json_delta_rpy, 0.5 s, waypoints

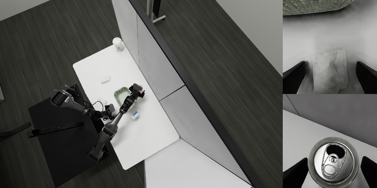R 582 -13 107, 63 31 -71, 45 -89 0, 85. L 259 -57 14, 38 -2 -92, -9 -100 -1, 84. Camera 490 -203 992, 9 16 -98, 86 -51 0

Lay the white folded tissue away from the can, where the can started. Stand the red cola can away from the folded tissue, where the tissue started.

{"right": {"position": {"x": -107.0, "y": -66.2, "z": 42.7}, "rotation": {"roll": -1.4, "pitch": 3.3, "yaw": -11.9}}, "left": {"position": {"x": 41.5, "y": 84.1, "z": 91.1}, "rotation": {"roll": -0.4, "pitch": -5.3, "yaw": -0.8}, "grip": 0.85}}
